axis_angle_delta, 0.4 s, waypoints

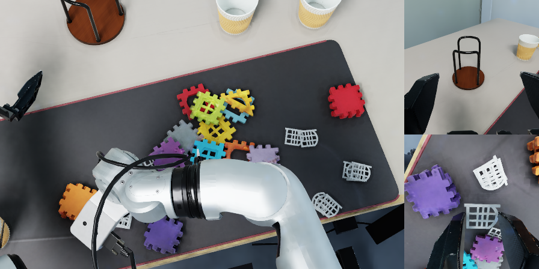R 261 64 60, -1 0 -100, 77 64 -1, 30. L 460 193 185, 77 -62 -15, -63 -78 0, 82. Camera 58 1 929, 32 -6 -95, -19 -98 0

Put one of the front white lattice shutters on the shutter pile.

right position: 0.5 1.3 -0.1; rotation: -0.14 0.06 0.99 2.0; gripper: 2.6
left position: 0.0 0.0 0.0
